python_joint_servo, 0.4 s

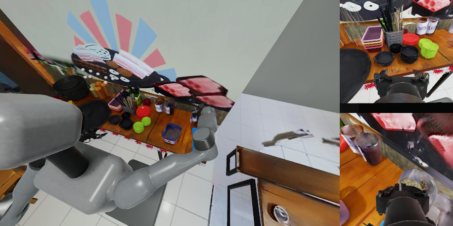R joints 43 44 -112 54 87 -13 -38, 724 -364 139, 49 35 -80, 68 -73 9, 7. L joints 116 -70 -72 -136 -24 34 31, 294 344 124, 78 -19 -59, -23 -97 0, 89. Camera 12 -367 1018, 58 20 -79, 33 -95 0
right.servo_j([0.757, 0.772, -1.950, 0.941, 1.512, -0.230, -0.669])
right.gripper.move(0.007)
left.servo_j([2.031, -1.215, -1.265, -2.366, -0.417, 0.600, 0.535])
left.gripper.move(0.089)

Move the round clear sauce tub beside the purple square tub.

right.servo_j([0.766, 0.768, -1.945, 0.944, 1.514, -0.222, -0.662])
right.gripper.move(0.000)
